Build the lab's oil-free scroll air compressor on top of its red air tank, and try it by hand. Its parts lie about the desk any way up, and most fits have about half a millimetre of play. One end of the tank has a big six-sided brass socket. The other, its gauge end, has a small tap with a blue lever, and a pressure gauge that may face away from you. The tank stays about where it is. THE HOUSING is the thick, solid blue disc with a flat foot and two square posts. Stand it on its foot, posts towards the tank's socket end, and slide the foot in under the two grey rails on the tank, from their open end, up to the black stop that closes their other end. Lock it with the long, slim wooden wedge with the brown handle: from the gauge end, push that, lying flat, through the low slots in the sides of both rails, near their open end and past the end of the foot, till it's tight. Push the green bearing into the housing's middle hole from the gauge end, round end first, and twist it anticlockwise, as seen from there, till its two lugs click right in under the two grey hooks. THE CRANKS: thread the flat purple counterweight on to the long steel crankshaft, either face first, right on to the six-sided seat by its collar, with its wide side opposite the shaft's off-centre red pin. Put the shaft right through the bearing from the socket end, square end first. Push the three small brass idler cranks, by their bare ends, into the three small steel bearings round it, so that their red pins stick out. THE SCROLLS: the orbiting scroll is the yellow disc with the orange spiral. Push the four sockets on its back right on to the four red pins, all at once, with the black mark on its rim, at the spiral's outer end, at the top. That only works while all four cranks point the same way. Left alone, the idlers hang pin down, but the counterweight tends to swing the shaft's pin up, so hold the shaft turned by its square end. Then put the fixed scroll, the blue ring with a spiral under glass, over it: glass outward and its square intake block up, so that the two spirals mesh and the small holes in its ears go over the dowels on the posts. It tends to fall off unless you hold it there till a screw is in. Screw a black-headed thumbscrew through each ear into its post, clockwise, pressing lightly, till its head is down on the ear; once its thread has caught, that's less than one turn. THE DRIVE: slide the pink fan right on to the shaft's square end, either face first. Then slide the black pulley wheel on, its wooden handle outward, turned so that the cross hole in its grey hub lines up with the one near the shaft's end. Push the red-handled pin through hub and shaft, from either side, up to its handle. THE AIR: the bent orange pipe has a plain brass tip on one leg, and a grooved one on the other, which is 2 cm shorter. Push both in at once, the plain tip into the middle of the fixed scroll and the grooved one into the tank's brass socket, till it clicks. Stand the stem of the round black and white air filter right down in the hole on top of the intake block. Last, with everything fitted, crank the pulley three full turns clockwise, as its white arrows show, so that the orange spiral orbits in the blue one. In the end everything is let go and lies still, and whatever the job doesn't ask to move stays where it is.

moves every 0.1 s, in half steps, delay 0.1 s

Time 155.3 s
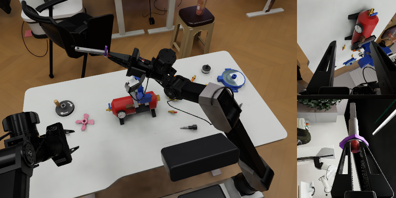C555 R467610375406471518525405482012 L440649312518583553466455582045

R536466534505508504490 L499494498
R540466535508508502490 L499494496
R548458541508508502490 L499492496
R540466535505508504490 L499496498
R541468531506506502490 L499494498
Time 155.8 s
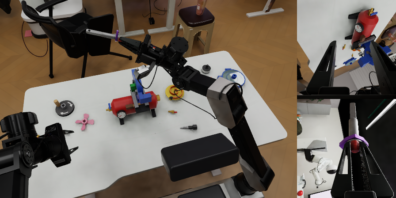C555 R475603383408468522527407476012 L440648312518583553466455582045

R545470532506506500490 L499494498
R553464539508508500490 L497494497
R544470534506508502490 L499496498
R543474530504506499490 L496500499501498502500
R549480531503504497490 L496502501
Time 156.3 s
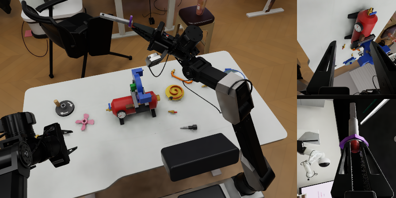C555 R485596390409466525526408470012 L439647311518583553466454582045

R560472537505506497490 L494502500499496502500
R549476531504508501490 L496502501
R548482527501506498490 L495502503
R552490528500502494490 L493502502499498502500
R566488536500504492490 L491502502
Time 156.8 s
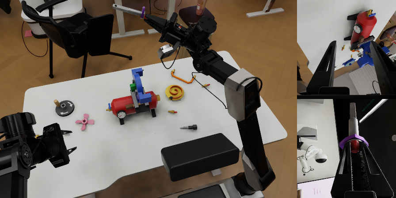C555 R497592396408469525522408467012 L438648311516583553465454582045

R552488534501508496490 L493502502501496502500
R550498527496504493490 L495504503
R553510524491498489490 L495504503
R569512533489500486490 L493502502499496502500
R554504531493506494490 L493502502
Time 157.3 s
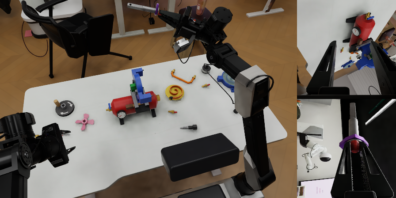C555 R509592402407476526516406469012 L437648311514583554465453581045

R546516522488502492490 L495502503
R545534516481494488490 L493502502
R552542522477494487490 L493504502499496502500
R557550527470498487490 L491504503
R547562518465494485490 L491506503499496502500
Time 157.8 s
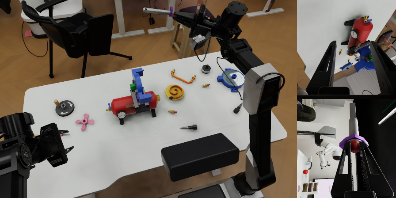C555 R522599408404489527507402483012 L435648312511583554463453580045

R529542509476496491490 L493504502
R524542505475496493490 L493504502499496502500
R525552501467492492490 L491506503
R526566497459490490490 L491506503499496502500
R525570499459492490490 L491508503
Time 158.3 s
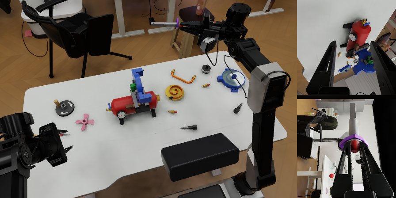C555 R528611408402502521499400508012 L434649312509583554462452579045

R517568492459490492490 L493508504497496503500
R512566489458490494490 L491508503
R508566486456492493490 L493506504499496502500
R507568483456492493490 L493506504
R502564478456490495490 L493506504499496502500
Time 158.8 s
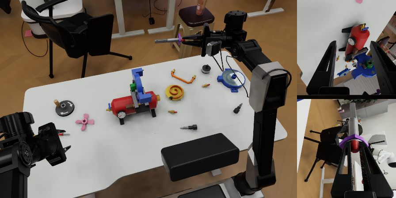C555 R531624404401512511493407536012 L432650313506584554461452579045

R501562477456490495490 L491506503
R497562474456492493490 L493506504499496502500
R496560472456492493490 L493508504
R491558466456492495490 L495506503499496502500
R488558463456492495490 L495506503
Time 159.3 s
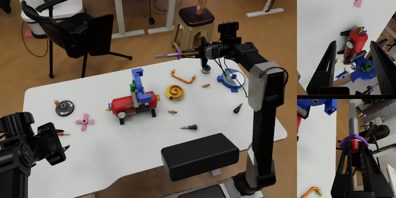C555 R531636399402518500486424564012 L430651313504584554460452578045

R483558458454490493490 L496504501
R480552456456490493490 L496504501
R475552457457490491490 L495504503499498502500
R475552457459492490490 L495504503
R481540467471494493490 L498504501
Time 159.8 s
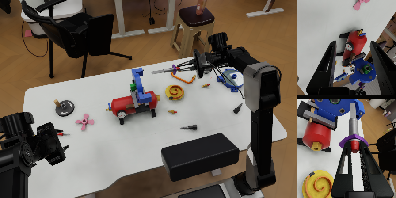C555 R527648390403522488478450584012 L429652314502584554459451577045

R482532476478496496490 L498506501498498499500
R480526482483496495490 L498504501
R480524482485496495490 L495504503
R482522484485496495490 L496502501
R488520490488498497490 L498502501499498502500
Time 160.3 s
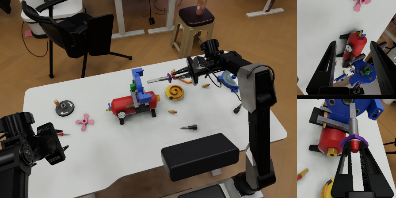C555 R523654385405524482474463589012 L429653314502585553459452578045

R488514492490498497490 L498502501
R486508492494498500490
R482506490 L499502502
R483504489 L498502501
R486504490
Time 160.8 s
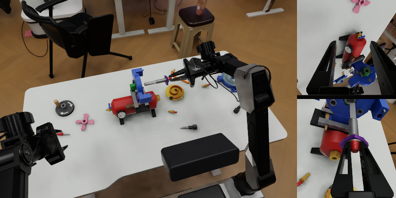C555 R520656384405524481473466590012 L428653314500585553459452577045

R492500491
R497502495
R499502496
R499502496
R499502496
R499502496
R499502496
R499502498
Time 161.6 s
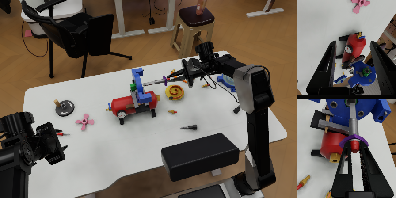C555 R518656383405524480473466590012 L428653314500585553459452577045

hold
hold
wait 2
R494500498
R489498495
R491500495
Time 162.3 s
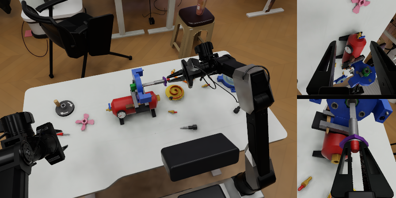C555 R517656383405524480473468591012 L428653314500585553459452577045

hold
hold
hold
hold
hold
hold
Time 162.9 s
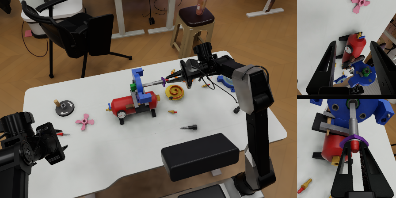C555 R517656382405524480472468590012 L428653314500585553459452577045

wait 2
R498500501
R496498499
R494498498
R492500498
R487500494
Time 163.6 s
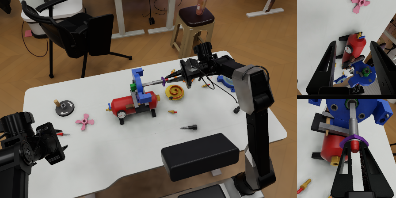C555 R516656383405524480473467591012 L428653314500585553459452577045

R483500493
R485500494
R485500495
R485502495
R487502494
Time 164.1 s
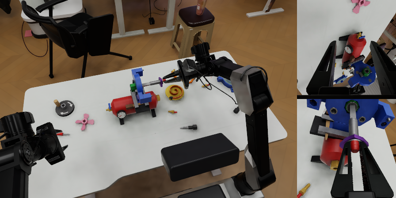C555 R513656382405524480473468591012 L428653314500585553459452577045

R487500494
R485500495
R485500495
R485500495
R485502495
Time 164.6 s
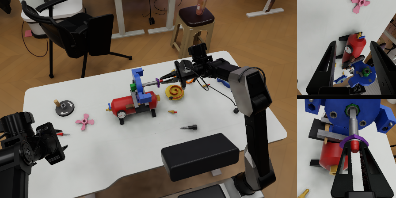C555 R510656381405524480473468591012 L428653314500585553459452577045

R487500496
R487500496
R485502495
R485502495
R485502495
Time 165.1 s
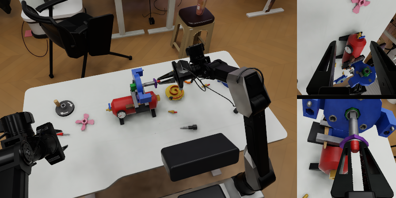C555 R508656380405524480473468591012 L428653314500585553459452577045

R485502495
R485502495
R485502495
R485502495
R487502496
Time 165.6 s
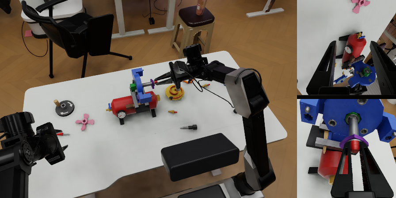C555 R505656379405524480473468591012 L428653314500585553459452577045

R485502495
R482502497
R485502495
R485502495
R484502497
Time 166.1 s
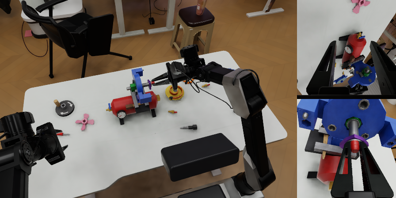C555 R502656378405524480473468591012 L428653314500585553459452577045

R484502497
R484502497
R482500497
R485500495
R485500495
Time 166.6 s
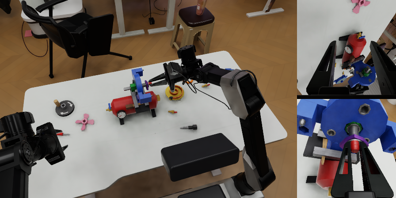C555 R499656377405524480473468591012 L428653314500585553459452577045

R484502497
R484502497
R482500497
R482500497
R485500495
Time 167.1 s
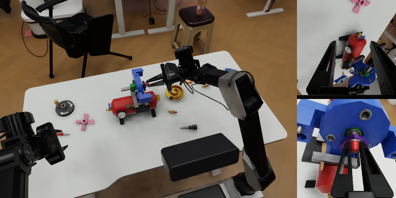C555 R496656376405524480473468591012 L428653314500585553459452577045

R488500497
R490500499
R490502499
R490502499
R490500499
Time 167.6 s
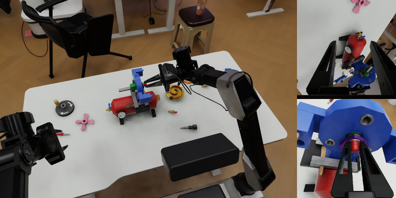C555 R494656376405524480473468591012 L428653314500585553459452577045

R490500499
R492502498
R492502498
R492502498
R492502498
R494502498
R494502498
R500500500
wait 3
R500500500500500500520
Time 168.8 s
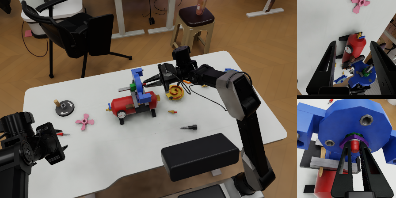C555 R494656376405524480473468591012 L428653314500585553459452577045

R500500500500500500520
R500502500498500499516
R504506501
R504506501
R504504501
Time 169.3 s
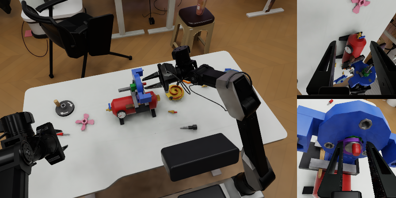C555 R493655376405523480473467590030 L428653314500585553459452577045

R502504501
hold
hold
hold
R512498503
R524496505
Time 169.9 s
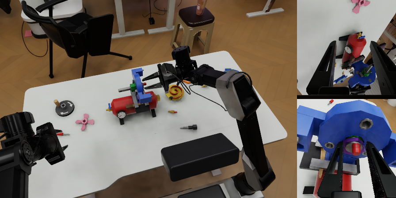C555 R493655375405523479472468590030 L428653314500585553459452577045

R547490512
R564482517
R572500517494514492500
R571522513488524484500
R545520503491516489500
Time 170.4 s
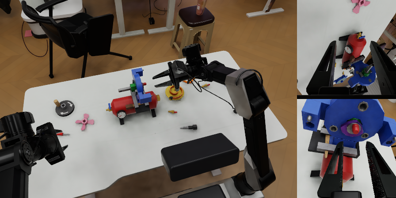C555 R505655378405526483475471592030 L428653314500585553459452577045

R538526497489516488500
R545538497486522483500
R557548492485526481500
R559548490485528481500
R559550484485526481500
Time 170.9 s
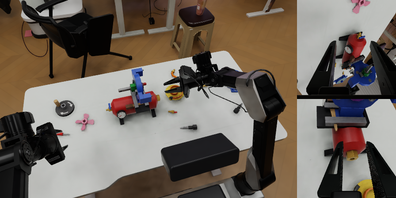C555 R517664377408538496489485598030 L428653314500585553459452577045

R558550482487526481500
R539532489491518489500
R538530484491516489500
R547540483489520486500
R541534483491518489500
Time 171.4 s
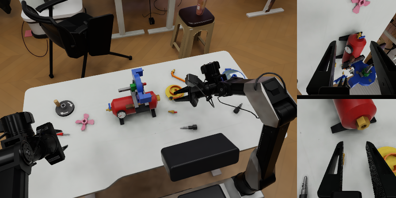C555 R529676372415551508508497600030 L428653314500585553459452577045

R541534483493518489500
R542538479491518487500
R542536477491518487500
R532532482493514489500
R525526487496512493500
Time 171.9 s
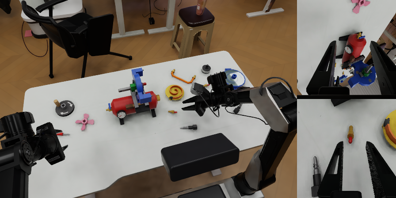C555 R538684367422560515521503598030 L428653314500585553459452577045

R520524489496512493500
R515520490497510495500
R510510495
R501508498
R493508504
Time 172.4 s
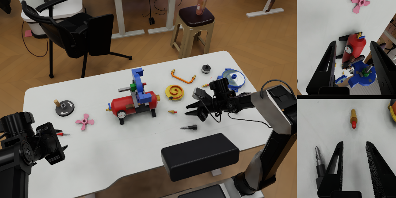C555 R541689365425564518527505596030 L428653314500585553459452577045

R490510505
R489514503
R487514502
R489510503
R493506502
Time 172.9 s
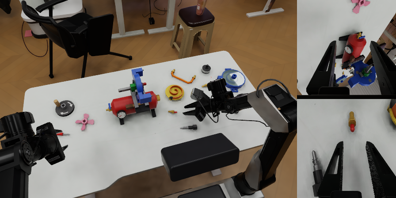C555 R539690366425563519528504596030 L428653314500585553459452577045

hold
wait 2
R486512506498500499496
R475522507496502499500
R471526506
R475520505498500499500
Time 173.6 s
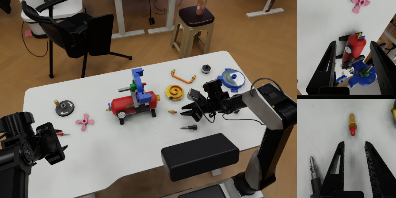C555 R536693367425564518529506596027 L428653314500585553459452577045

R484514506
R488510505
R488508505498500499500
R486508504
R486510504
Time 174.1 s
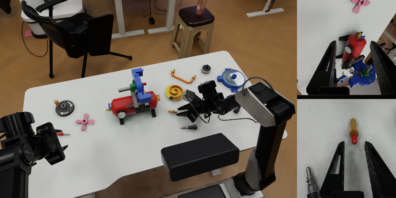C555 R532697368426565517529508595027 L428653314500585553459452577045

R487512502
R490508505
R494502505
R497498503
hold
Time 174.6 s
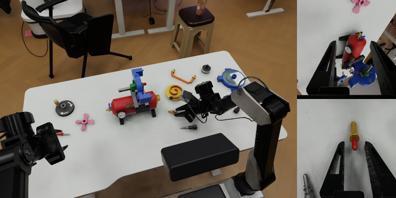C555 R530699368426565517529508595027 L428653314500585553459452577045

hold
hold
R499498502499500502473
R499498502499500502473
R500500500500500500486
R500500500500500500494
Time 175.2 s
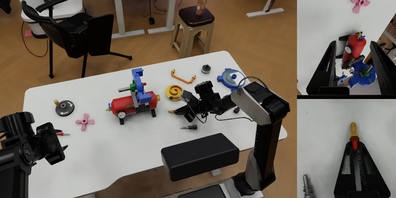C555 R530698369426565517529508595007 L428653314500585553459452577045

R500500500500500500494
R500500500500500500494
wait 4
R500488500
R500474500
R494452505501498502494
R486434511503494505494
R466420523506484514494
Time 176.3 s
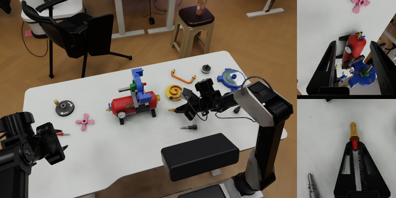C555 R530694369426565516528509596007 L428653314500585553459452577045

R450414533509476519494
R447414538511472520494
R449422537509472519494
R454424534508474521494
R457426531510474522494
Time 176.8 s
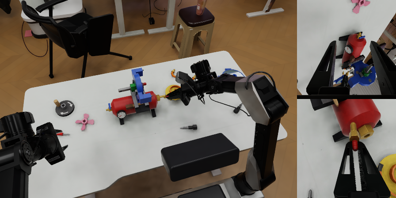C555 R517671376413549500502505600007 L428653314500585553459452577045

R463430525511474520494
R465432521513474520494
R466436517512474522494
R468438516512474522494
R468452509509478519494
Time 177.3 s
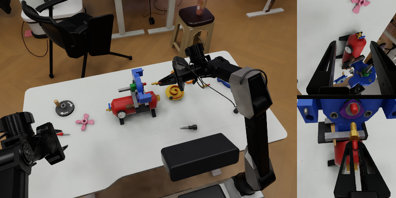C555 R508655379407533482479493597007 L428653314500585553459452577045

R466460502509482517494
R473480498505490510494
R477492493
R481500492
R483500493
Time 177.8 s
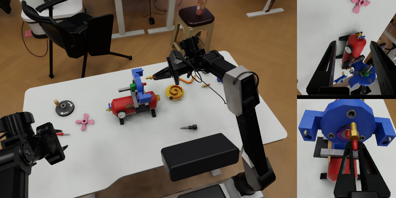C555 R503650380407527476472488595007 L428653314500585553459452577045

R483500493
R487502494
R493502496
R497502497
hold
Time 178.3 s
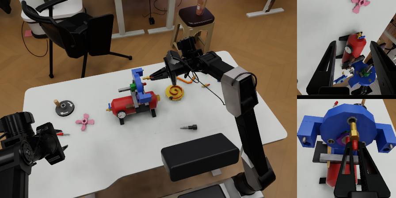C555 R500649379407526476472487595007 L428653314500585553459452577045

hold
R495504496498500499494
R489504495496502499494
R491502495
R495500494
R499496498
hold
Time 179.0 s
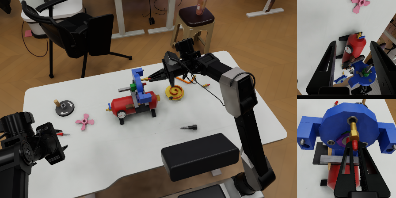C555 R498651379407527476473490596007 L428653314500585553459452577045

hold
hold
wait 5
R498500499
R497498497
R495498496
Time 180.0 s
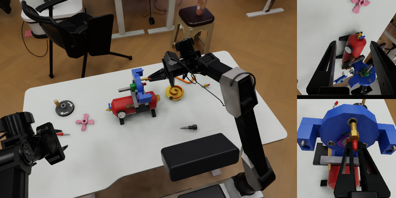C555 R498650378407527477473489596007 L428653314500585553459452577045

R494500498
R490500497
R486500498
R487502496
R487500496
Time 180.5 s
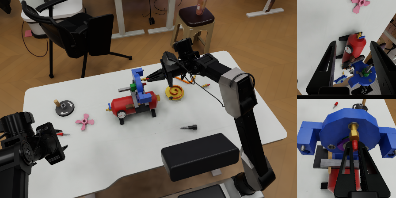C555 R496650377407527477473490596007 L428653314500585553459452577045

R484500497
R487500496
R488500497
R492500500
R494500500
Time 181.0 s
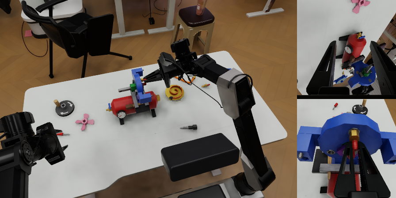C555 R494650377407527477473489596007 L428653314500585553459452577045

R494500498
R494500498
R492500498
R492500498
R500500500500500500494
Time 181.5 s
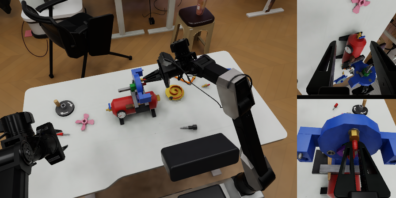C555 R493650377407527477473490596007 L428653314500585553459452577045

hold
hold
hold
R498502499500500500520
R500502500500500500520
R500502500500500500515
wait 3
